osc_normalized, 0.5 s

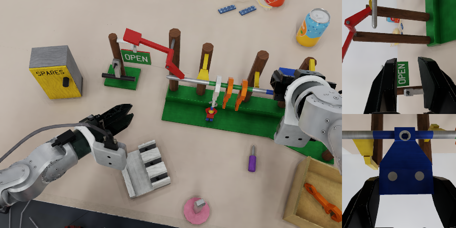R 412 -201 226, 77 4 -63, -5 100 0, 52. L 324 85 139, 81 -55 -21, -27 -3 -96, 23. Camera 75 -59 662, 45 10 -89, 22 -97 0

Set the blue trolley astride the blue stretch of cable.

[0.014, -0.002, -0.193, -0.009, 0.234, -0.004, 0.00, 0.000, 0.000, 0.000, 0.000, 0.000, 0.000, 0.44]
